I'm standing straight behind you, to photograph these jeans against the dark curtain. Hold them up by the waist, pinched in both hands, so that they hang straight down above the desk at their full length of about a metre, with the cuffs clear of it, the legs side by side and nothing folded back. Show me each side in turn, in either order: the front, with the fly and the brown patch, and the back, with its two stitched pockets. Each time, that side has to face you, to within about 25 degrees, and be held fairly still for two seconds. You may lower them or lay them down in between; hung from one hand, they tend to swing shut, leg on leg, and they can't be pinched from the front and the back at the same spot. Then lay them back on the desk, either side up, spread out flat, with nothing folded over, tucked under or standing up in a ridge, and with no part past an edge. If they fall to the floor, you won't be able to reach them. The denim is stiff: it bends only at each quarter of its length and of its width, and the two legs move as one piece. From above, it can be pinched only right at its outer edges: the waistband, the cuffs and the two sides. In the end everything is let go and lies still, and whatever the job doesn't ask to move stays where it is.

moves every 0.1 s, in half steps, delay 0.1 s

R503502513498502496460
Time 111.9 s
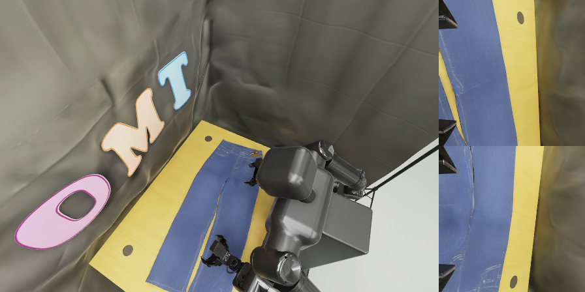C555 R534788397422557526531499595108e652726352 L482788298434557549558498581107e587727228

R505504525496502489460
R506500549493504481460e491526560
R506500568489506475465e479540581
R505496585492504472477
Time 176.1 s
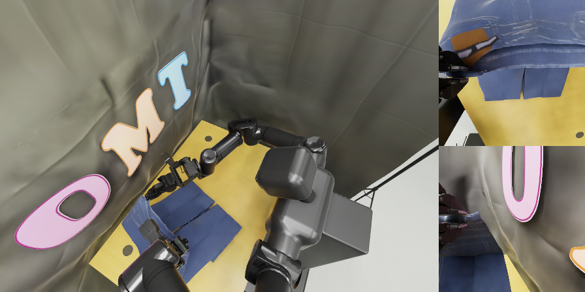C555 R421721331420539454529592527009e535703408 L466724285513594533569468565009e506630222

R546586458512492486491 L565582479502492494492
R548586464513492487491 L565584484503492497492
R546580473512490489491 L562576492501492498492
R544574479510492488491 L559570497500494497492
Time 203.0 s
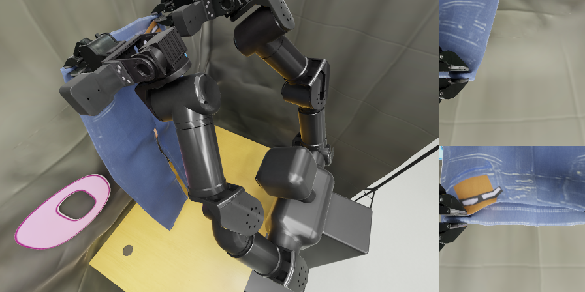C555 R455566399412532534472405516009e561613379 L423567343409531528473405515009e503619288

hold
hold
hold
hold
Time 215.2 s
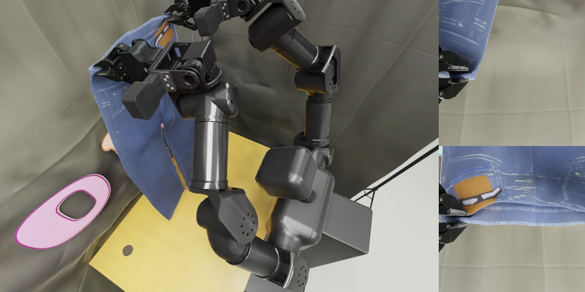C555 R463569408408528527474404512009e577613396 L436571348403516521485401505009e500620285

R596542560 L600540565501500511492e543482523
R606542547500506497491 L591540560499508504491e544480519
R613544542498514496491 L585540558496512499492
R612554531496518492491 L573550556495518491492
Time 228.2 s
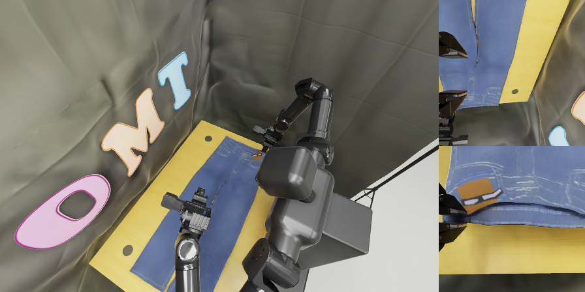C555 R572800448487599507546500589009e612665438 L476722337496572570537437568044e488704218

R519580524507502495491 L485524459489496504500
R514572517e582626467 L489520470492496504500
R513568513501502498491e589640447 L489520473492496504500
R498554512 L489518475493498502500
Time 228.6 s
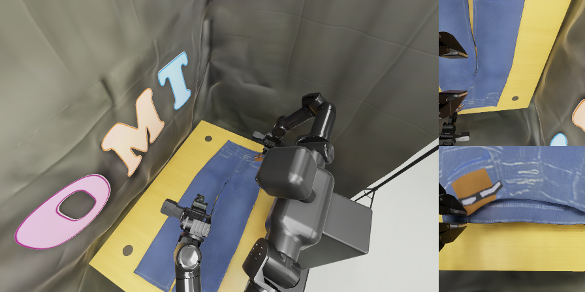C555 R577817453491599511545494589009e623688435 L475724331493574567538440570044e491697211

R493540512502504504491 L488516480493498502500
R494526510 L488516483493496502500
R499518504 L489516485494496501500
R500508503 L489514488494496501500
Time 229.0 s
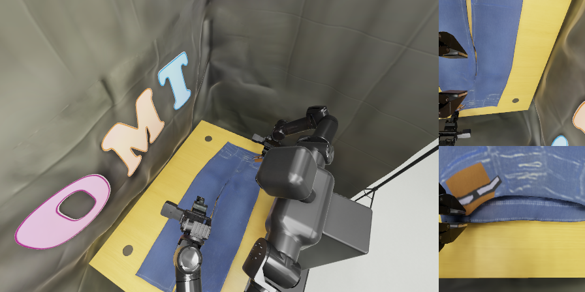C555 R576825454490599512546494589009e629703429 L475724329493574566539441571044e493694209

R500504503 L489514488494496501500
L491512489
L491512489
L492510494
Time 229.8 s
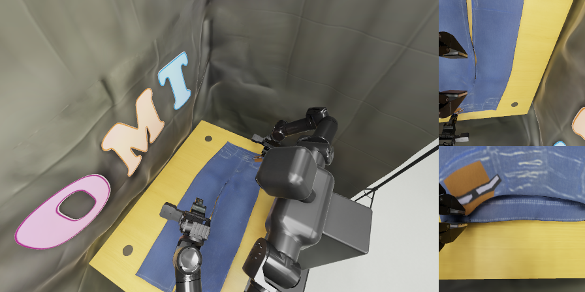C555 R576825455490599512546494589009e629704429 L473726327491576565538442573044e493693209

hold
hold
R501498498501500498531
R501498498501500498531
R500496497500500500524
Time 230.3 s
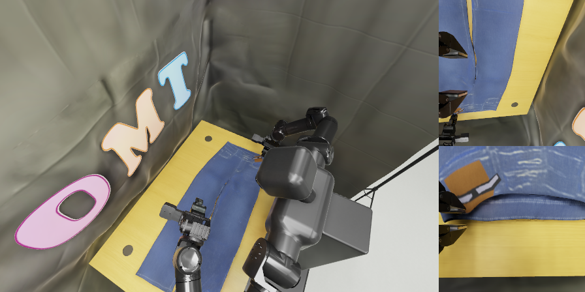C555 R576825455491599513546493588023e629704429 L473726327492576565538442573044e493693209

R501494498500500500507
R500480500
R498468499
R495446496
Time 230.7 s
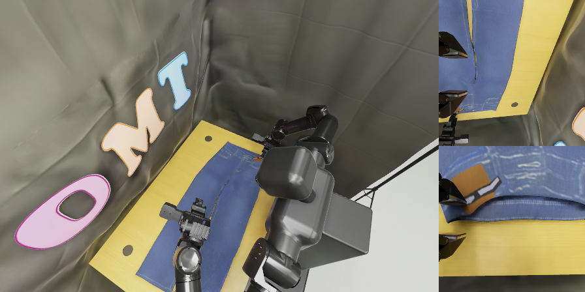C555 R576822455490599513547493588038e626696432 L473726327492576565538442573044e493693209

R493432489
R485420477
R493416465499496492500
R481414463
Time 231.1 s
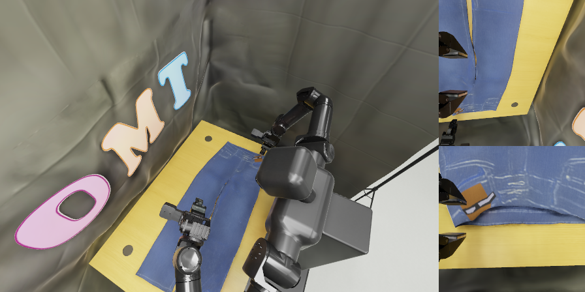C555 R572808452490599512547494588038e615675439 L473726327492576565538442573044e493693209

R468414470
R471430473
R475444477
R484462484
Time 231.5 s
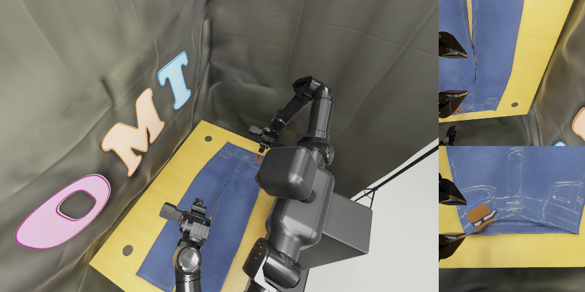C555 R567792445491599512547493588038e608659438 L473726327492576565538442573044e493693209

R491474489
R499488494
R503496497
R503500497
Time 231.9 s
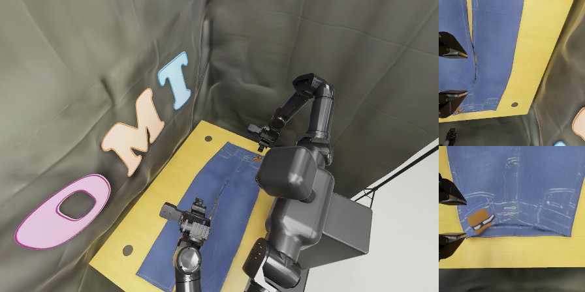C555 R565788444490599512547493588038e607655436 L473726327492576565538442573044e493693209

hold
hold
hold
hold
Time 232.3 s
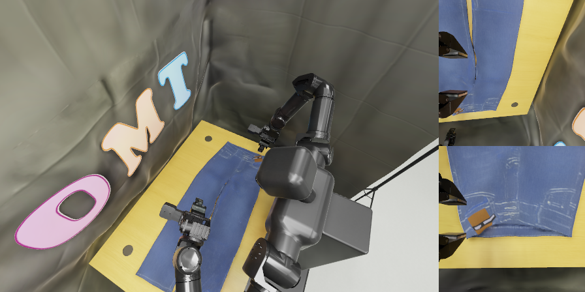C555 R565788444491599512547493588038e607655436 L473726327492576565538442573044e493693209

hold
hold
hold
hold
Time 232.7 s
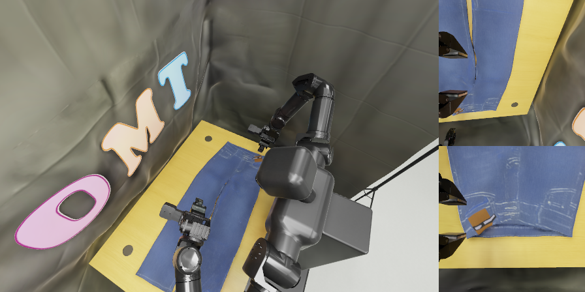C555 R565788444491599512547493588038e607655436 L473726327492576564538442573044e493693209

hold
hold
hold
hold
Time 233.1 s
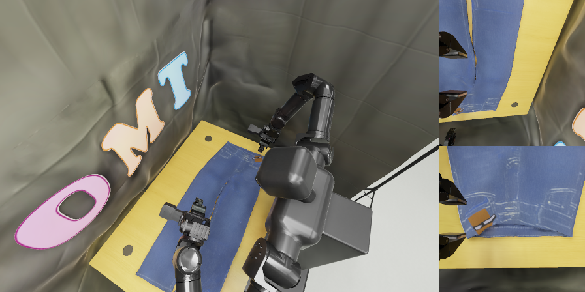C555 R565788444491599512547493588038e607655436 L473726327492576564538442573044e493693209

hold
hold
hold
hold
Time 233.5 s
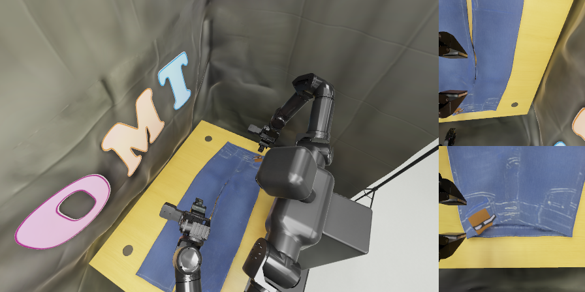C555 R565788444491599512547493588038e607655436 L473726327492576564538442573044e493693209

done
